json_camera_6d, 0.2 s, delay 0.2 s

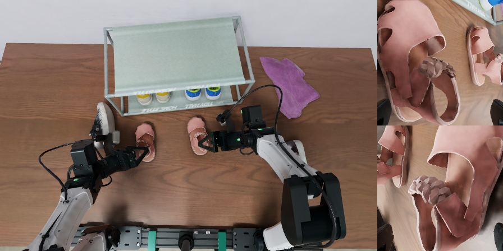R 71 60 800, -80 12 59, 59 0 81, 87. L -176 90 777, 65 -31 69, 66 -20 -72, 87. Camera 848, 1 -28 -96
{"right": {"position": [0.071, 0.060, 0.800], "rotation": [-0.100, -0.992, 0.075, 0.592, 0.001, 0.806], "gripper": 0.087}, "left": {"position": [-0.176, 0.090, 0.777], "rotation": [-0.368, -0.927, -0.075, 0.663, -0.205, -0.720], "gripper": 0.087}}

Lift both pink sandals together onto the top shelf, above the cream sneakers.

{"right": {"position": [0.087, 0.081, 0.777], "rotation": [0.034, -0.943, -0.330, 0.925, -0.096, 0.369], "gripper": 0.089}, "left": {"position": [-0.179, 0.099, 0.744], "rotation": [-0.317, -0.817, -0.481, 0.937, -0.193, -0.290], "gripper": 0.088}}
